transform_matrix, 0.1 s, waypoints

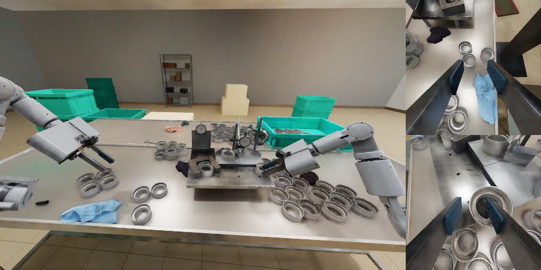R 515 -280 122, 28 64 -71, 92 -40 0, 40. L 450 346 203, 1 -62 -78, -100 -1 -1, 39. Base. Camera 48 1 512, 90 -1 -43, -1 -100 1
right matrix: 0.286 0.918 0.276 0.515 0.655 -0.397 0.643 -0.280 0.700 -0.003 -0.714 0.122; gripper: 0.040
left matrix: -0.002 -1.000 0.011 0.450 -0.783 -0.005 -0.623 0.346 0.623 -0.009 -0.783 0.203; gripper: 0.039
base: 0.000 0.000 0.000

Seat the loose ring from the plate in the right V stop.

right matrix: 0.282 0.919 0.276 0.516 0.657 -0.394 0.643 -0.276 0.700 0.001 -0.715 0.112; gripper: 0.000
left matrix: -0.002 -1.000 0.011 0.451 -0.783 -0.005 -0.623 0.347 0.623 -0.010 -0.782 0.204
